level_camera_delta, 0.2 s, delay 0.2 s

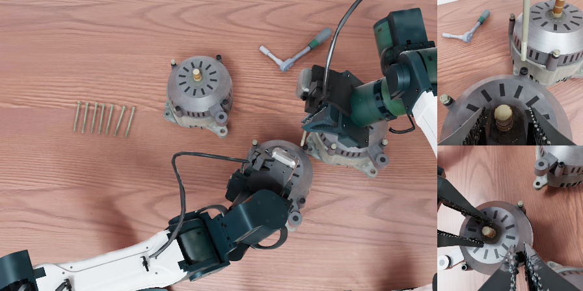R 99 678 288, -69 72 5, 18 10 98, 8. L 51 756 237, 45 49 75, 85 2 -52, 24. Camera 921, -6 93 35, 100 7 0

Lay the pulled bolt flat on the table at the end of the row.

R460486508468502516496 L463473491532488486501
